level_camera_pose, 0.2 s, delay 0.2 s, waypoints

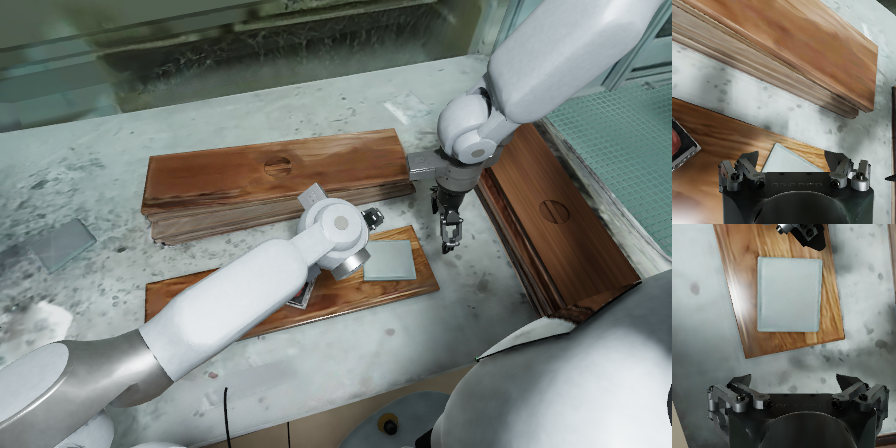R 217 684 433, 6 100 0, -5 0 100, 101. L 45 674 433, 18 81 55, 79 -46 41, 80. Camera 809, -1 83 56, 100 1 0
R554671358506600500495500600101 L511669358518581555579454541080

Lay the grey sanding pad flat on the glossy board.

R554671358505600500496500600102 L512669358519581556579454540101
